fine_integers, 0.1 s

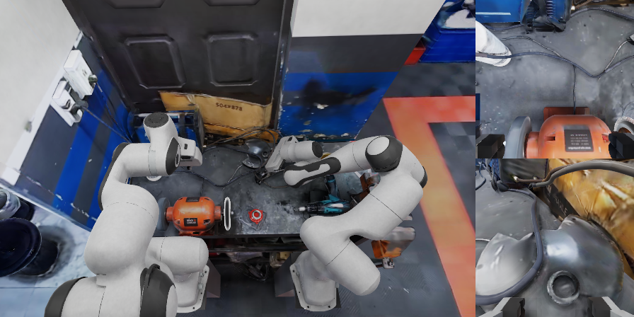R 527 -119 48, 34 62 -71, 87 -50 -2, 46. L 322 267 319, -1 2 -100, 0 -100 -2, 78. Camera -143 24 1181, 50 1 -87, -1 -100 -2
52675,-11949,4818,-22405,-12832,-9153,4605,32218,26670,31897,-31240,27,116,7800

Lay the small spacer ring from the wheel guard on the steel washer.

53272,-12245,5359,-22514,-12867,-9154,4766,32214,26670,31892,-31240,27,118,7800
